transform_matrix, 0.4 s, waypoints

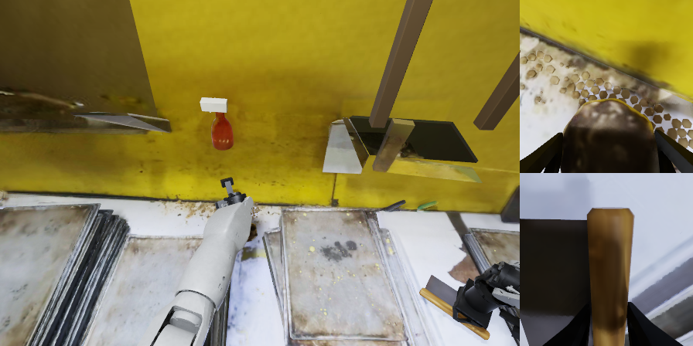R 388 -469 75, -1 1 -100, -71 71 2, 29. L 773 187 73, 58 23 -78, 35 -94 -2, 71. Base. Camera 157 60 858, 71 1 -70, -1 -100 -2
right matrix: -0.707 -0.707 -0.010 0.388 -0.707 0.707 0.013 -0.469 -0.003 0.016 -1.000 0.075; gripper: 0.029
left matrix: 0.737 0.353 0.576 0.773 0.268 -0.935 0.231 0.187 0.621 -0.016 -0.784 0.073; gripper: 0.071
base: 0.000 0.000 0.000

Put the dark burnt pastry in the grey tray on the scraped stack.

right matrix: -0.707 -0.707 -0.007 0.389 -0.707 0.707 0.014 -0.470 -0.005 0.014 -1.000 0.090; gripper: 0.025
left matrix: 0.739 0.351 0.575 0.769 0.266 -0.936 0.230 0.183 0.619 -0.017 -0.785 0.094; gripper: 0.067
